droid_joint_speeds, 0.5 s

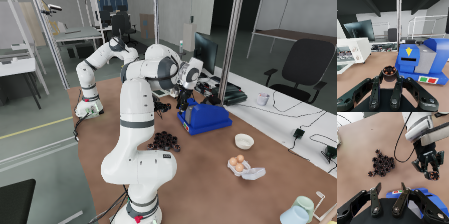R joints 61 25 -29 -97 26 107 -138, 451 -112 205, -28 9 -95, 31 95 0, 68. L joints -3 55 -61 -126 133 84 -135, 477 77 128, 95 3 -30, 3 -100 -1, 44. Camera -126 -927 853, 43 71 -55, 86 -52 0

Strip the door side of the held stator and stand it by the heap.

[0.00, 0.00, 0.01, 0.00, 0.00, 0.00, 0.00, 0.22, -0.11, 0.07, 0.06, 0.21, 0.05, 0.11, 0.09, 0.96]
